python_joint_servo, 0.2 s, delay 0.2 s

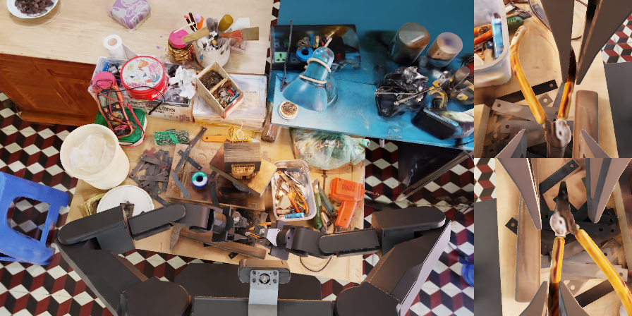R joints -53 41 103 -132 -46 -21 47, 222 -31 126, 14 57 -81, 97 -23 1, 7. L joints 40 -45 -76 115 46 -29 -32, 245 28 127, -8 -77 -63, -99 11 0, 37. Camera 49 50 1267, 35 0 -93, 3 -100 1
right.servo_j([-0.932, 0.717, 1.805, -2.311, -0.804, -0.365, 0.821])
right.gripper.move(0.007)
left.servo_j([0.703, -0.783, -1.319, 1.999, 0.804, -0.504, -0.561])
left.gripper.move(0.037)

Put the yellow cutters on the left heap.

right.gripper.move(0.000)
left.servo_j([0.691, -0.778, -1.323, 1.994, 0.798, -0.499, -0.559])
left.gripper.move(0.038)
